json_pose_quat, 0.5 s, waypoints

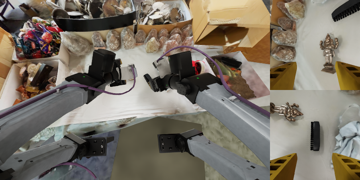R 289 -134 109, 50 25 -83, 44 -90 0, 56. L 338 42 124, 63 -37 -68, -77 -19 -61, 64. Camera 55 -2 568, 38 -3 -93, -4 -100 2
{"right": {"position": [0.289, -0.134, 0.109], "rotation": [0.067, -0.932, -0.216, -0.282], "gripper": 0.056}, "left": {"position": [0.338, 0.042, 0.124], "rotation": [0.089, -0.668, 0.629, -0.388], "gripper": 0.064}}

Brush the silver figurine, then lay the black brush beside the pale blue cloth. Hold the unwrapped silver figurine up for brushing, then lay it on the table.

{"done": true}
